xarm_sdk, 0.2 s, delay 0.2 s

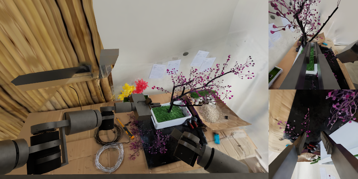R 368 -281 123, 28 -18 -94, 64 77 4, 30. L 503 -135 321, 26 -93 -27, -96 -27 1, 6. Base. Camera 77 -3 911, 68 0 -73, -1 -100 -1
right.set_servo_cartesian([367.9, -281.3, 123.1, 177.3, 19.6, 139.2])
right.set_gripper_position(330)
left.set_servo_cartesian([502.7, -135.0, 321.1, 178.4, -74.6, -72.8])
left.set_gripper_position(66)
base.move(0.0, 0.0, 0.0)

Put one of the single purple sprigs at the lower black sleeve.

right.set_servo_cartesian([365.9, -286.1, 102.9, 178.2, 13.8, 139.2])
right.set_gripper_position(319)
left.set_servo_cartesian([502.7, -135.0, 321.1, 178.1, -74.5, -72.5])
left.set_gripper_position(65)
base.move(-0.2, -0.1, 0.0)
